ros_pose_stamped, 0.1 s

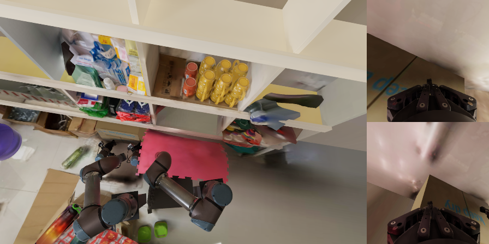R 519 249 183, 68 -3 -74, -14 97 -17, 0. L 603 526 97, 70 -19 -69, -3 96 -29, 0. Camera 76 -3 1923, 34 -12 -93, -14 -99 7
right_pose: {position: {x: 0.5187, y: 0.2492, z: 0.1833}, orientation: {x: -0.098, y: 0.926, z: -0.056, w: 0.359}}
right_gripper: {position: 0.0000}
left_pose: {position: {x: 0.6029, y: 0.5263, z: 0.0971}, orientation: {x: -0.067, y: 0.916, z: -0.131, w: 0.372}}
left_gripper: {position: 0.0002}

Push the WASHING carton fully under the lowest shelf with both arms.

right_pose: {position: {x: 0.5176, y: 0.2484, z: 0.1713}, orientation: {x: -0.099, y: 0.927, z: -0.058, w: 0.357}}
left_pose: {position: {x: 0.6009, y: 0.5256, z: 0.0883}, orientation: {x: -0.068, y: 0.917, z: -0.132, w: 0.369}}
left_gripper: {position: 0.0003}
